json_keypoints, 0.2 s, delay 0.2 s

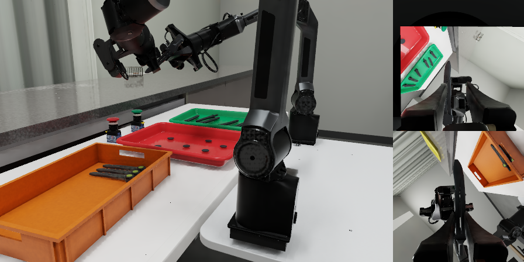R 321 1 269, 17 96 -22, -61 -7 -79, 12. L 353 56 270, 35 -87 -35, 58 -9 81, 32. Camera -89 745 293, 39 -88 -27, -91 -41 0
{"right": {"points": [301.3, -114.1, 295.0, 331.2, 2.4, 281.6, 311.7, 0.0, 256.0]}, "left": {"points": [310.4, 160.5, 311.7, 367.9, 54.0, 290.9, 337.7, 58.7, 248.7]}}

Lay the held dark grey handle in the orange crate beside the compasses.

{"right": {"points": [296.6, -104.1, 321.1, 322.2, 13.4, 315.0, 310.0, 13.6, 299.2]}, "left": {"points": [307.9, 155.2, 318.4, 362.6, 45.6, 309.3, 330.7, 45.6, 267.9]}}
